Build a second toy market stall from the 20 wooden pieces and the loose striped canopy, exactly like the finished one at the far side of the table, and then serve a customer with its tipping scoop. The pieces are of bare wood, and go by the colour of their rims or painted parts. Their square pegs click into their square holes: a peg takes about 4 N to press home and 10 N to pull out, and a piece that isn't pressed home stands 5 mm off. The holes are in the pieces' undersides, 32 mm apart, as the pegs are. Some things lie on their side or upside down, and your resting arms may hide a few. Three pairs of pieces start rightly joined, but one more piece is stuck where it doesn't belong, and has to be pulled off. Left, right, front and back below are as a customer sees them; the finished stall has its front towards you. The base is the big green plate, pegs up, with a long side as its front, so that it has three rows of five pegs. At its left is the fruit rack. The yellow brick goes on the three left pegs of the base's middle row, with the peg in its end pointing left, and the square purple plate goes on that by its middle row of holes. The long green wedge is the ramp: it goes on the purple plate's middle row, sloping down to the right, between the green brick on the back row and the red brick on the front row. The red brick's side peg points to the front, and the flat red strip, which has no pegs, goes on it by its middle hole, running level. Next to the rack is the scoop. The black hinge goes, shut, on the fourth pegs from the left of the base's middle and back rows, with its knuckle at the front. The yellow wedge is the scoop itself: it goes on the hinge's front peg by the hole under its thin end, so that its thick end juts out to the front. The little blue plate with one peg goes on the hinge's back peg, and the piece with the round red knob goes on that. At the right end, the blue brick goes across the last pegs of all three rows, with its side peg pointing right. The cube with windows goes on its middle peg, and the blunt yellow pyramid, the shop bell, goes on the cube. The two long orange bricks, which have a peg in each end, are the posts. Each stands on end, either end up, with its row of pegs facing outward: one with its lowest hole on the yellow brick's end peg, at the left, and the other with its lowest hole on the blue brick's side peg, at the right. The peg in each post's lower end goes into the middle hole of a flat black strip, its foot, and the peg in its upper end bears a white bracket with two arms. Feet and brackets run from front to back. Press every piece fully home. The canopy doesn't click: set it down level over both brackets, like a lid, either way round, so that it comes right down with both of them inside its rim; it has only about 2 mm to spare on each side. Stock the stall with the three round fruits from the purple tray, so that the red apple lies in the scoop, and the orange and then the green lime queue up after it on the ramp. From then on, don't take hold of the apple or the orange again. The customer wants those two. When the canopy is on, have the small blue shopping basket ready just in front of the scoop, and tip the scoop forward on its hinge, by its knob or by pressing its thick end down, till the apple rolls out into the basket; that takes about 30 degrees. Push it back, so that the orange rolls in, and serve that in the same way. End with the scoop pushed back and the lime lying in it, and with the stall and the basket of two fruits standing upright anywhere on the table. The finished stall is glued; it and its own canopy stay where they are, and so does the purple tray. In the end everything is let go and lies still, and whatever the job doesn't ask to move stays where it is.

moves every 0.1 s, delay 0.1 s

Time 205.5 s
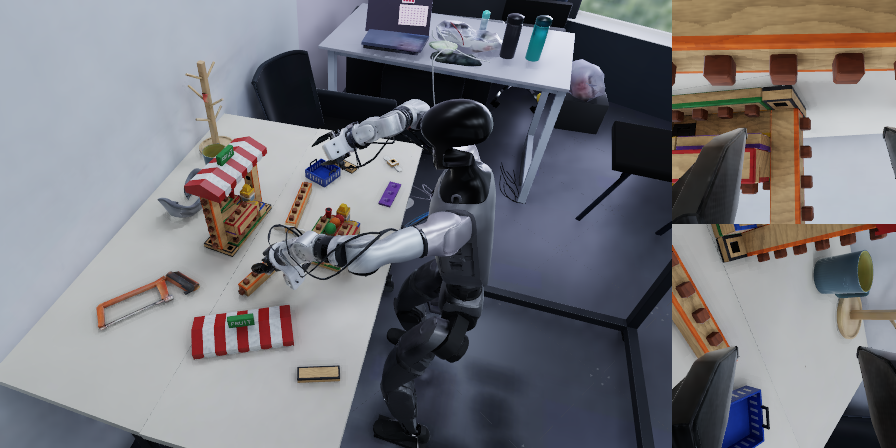C544 R485689514420557521459424551049e554666526 L450725446442570541442500419057e512671407

R510497555480523531500e544534517
R512502554478522530500
R515512553476521528500
R518514557475523528500
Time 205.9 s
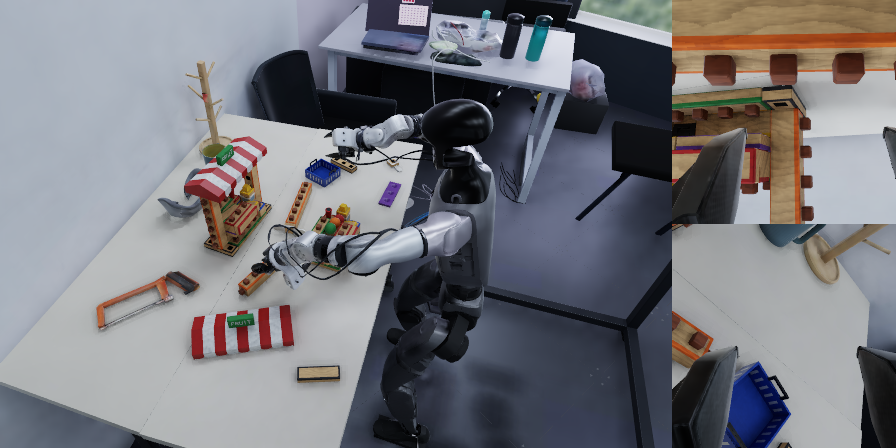C544 R491696534415540534499434575049e569680532 L450725446442570541442500419057e512671407

R521521555474523525500
R522526553474523522500
R525536547474522516500
R529543543473522512500
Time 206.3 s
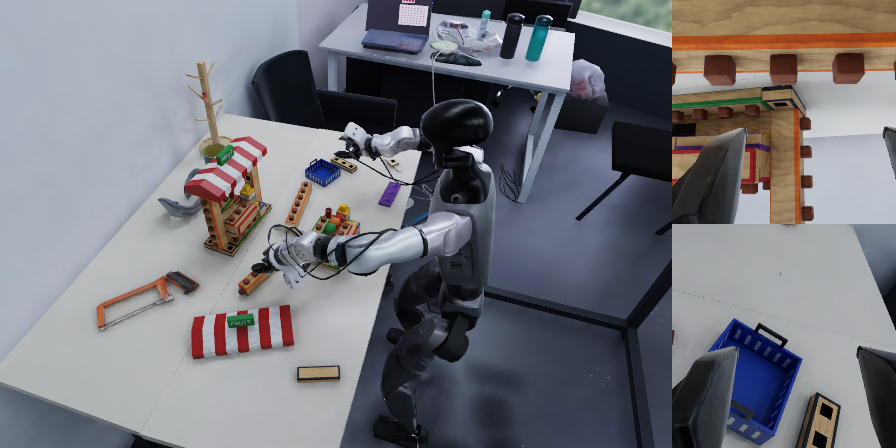C544 R499710552419535547535465587049e581691530 L450725446442570541442500419057e512671407

R531550534474521506500
R532554528475521502500e507524485
R523545519482515500500e501519488
R516536513488510499500
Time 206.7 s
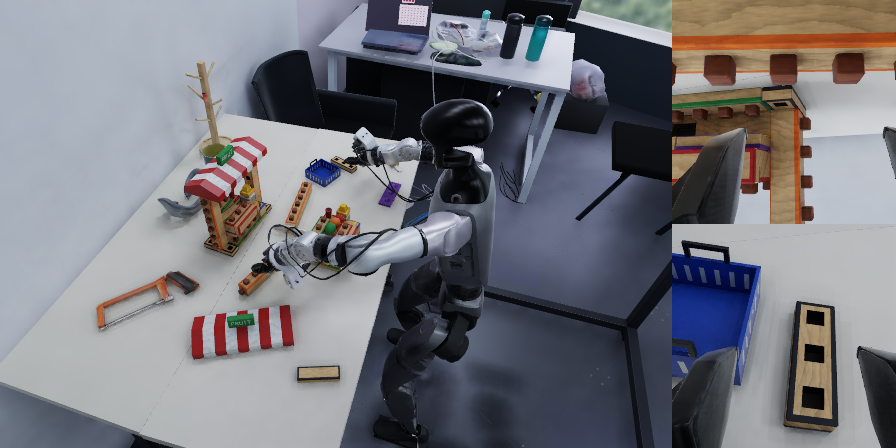C544 R509728563429546554558495581049e585699526 L450725446442570541442500419057e512671407

R509519508495505498500
R504507503
hold
hold
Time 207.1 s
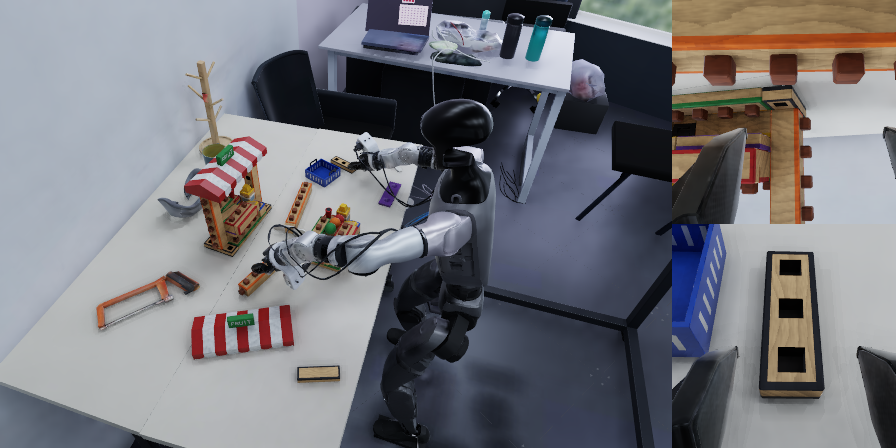C544 R512735566434551555564500577049e584702524 L450725446442570541442500419057e512671407

hold
R497507502 L497508501
R493514506 L494517503500501500500
R492518508 L492519504
R494518508 L491515501
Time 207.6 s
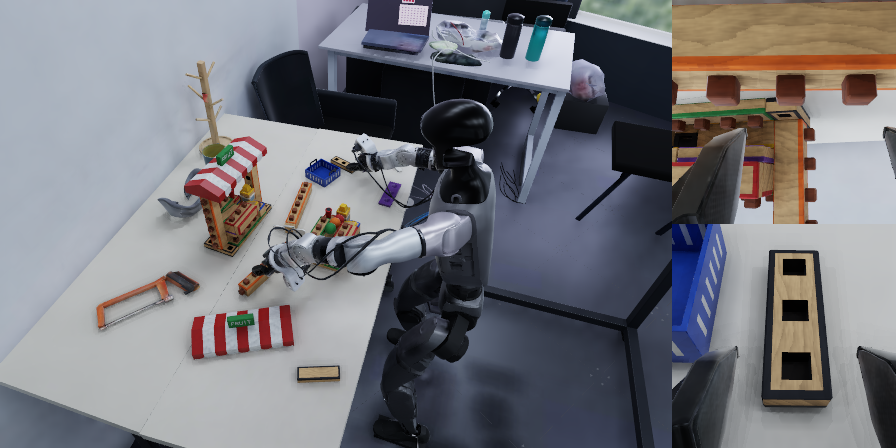C544 R510737567434551555564501577049e582703524 L450729447443571542441501419057e511673409

R497513505 L492509499
R498509503 L494506499
R499505501 L496503498
R499502500 L498502498
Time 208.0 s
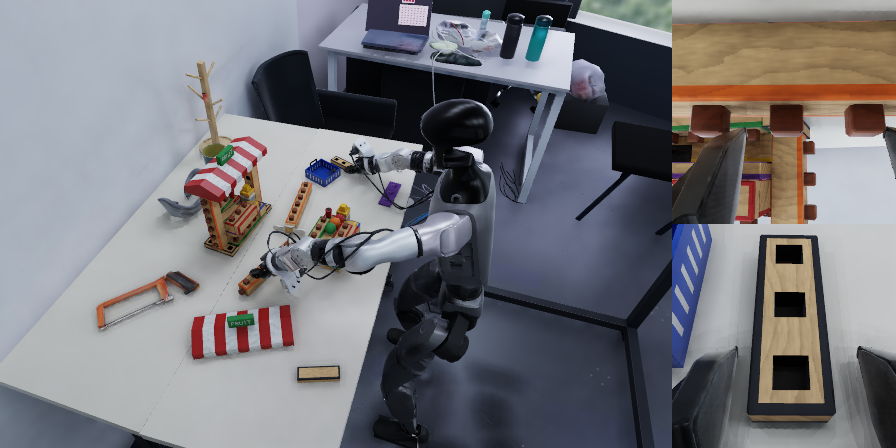C544 R509741569434551555564500576049e578703523 L448733448443570542441500419057e510677412

L499501497
R499500498 L500501498
R499500499501498500470 L500501498499500500477
R499500499501498500470 L500501498499500500477
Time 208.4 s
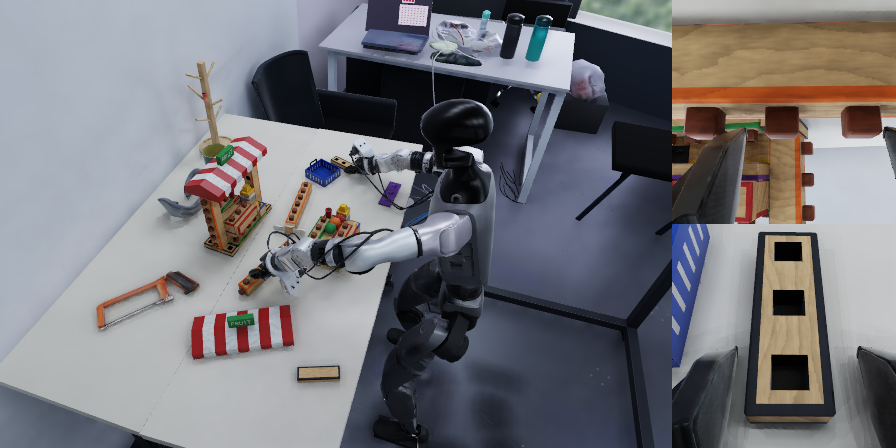C544 R509741569434551555564500577043e578704523 L447733448442570542441500419052e510677413

R499500499501499500483 L500501499499500500486
R500501500501500500489 L500501499499500500489
R501501500500500500489 L500501499499500500489
R500501500500500500489 L500501499499500500489
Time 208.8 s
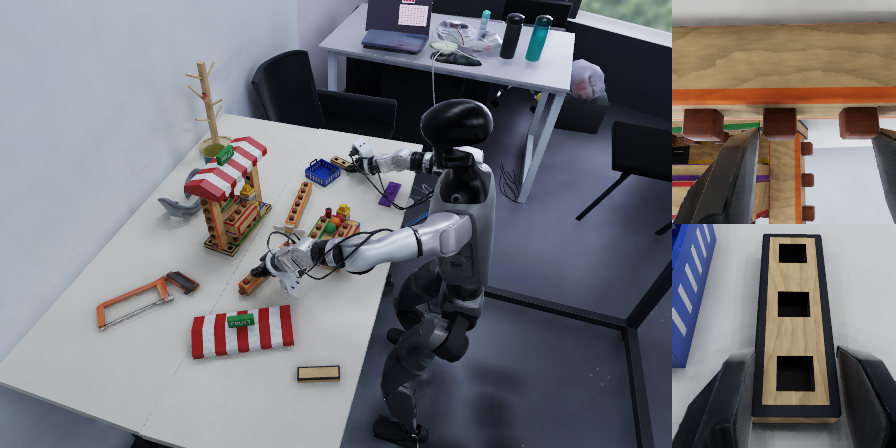C544 R508741569433550555563500577031e578704523 L447733448442570542441500419045e510677413

hold
hold
L500491500
L501481500
L507466512506506500490
